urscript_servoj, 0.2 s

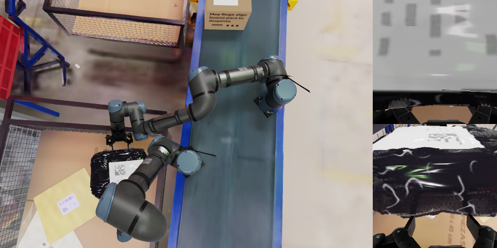R joints -22 -169 -31 -50 131 -81, 308 592 354, -52 48 -71, 47 85 24, 88. L joints 26 -124 -128 -41 61 156, 80 738 290, 59 -10 -80, -47 -85 -24, 87. Camera 14 310 1662, 14 -10 -99, -59 -81 0
servoj([-0.3768, -2.9543, -0.5390, -0.8708, 2.2862, -1.4100]) # right
rq_move(0) # right
servoj([0.4587, -2.1596, -2.2424, -0.7241, 1.0606, 2.7141]) # left
rq_move(2) # left

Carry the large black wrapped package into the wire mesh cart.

servoj([-0.3583, -3.0017, -0.4859, -0.8497, 2.2876, -1.4109]) # right
servoj([0.4802, -2.2292, -2.2145, -0.7022, 1.0367, 2.7420]) # left
rq_move(1) # left
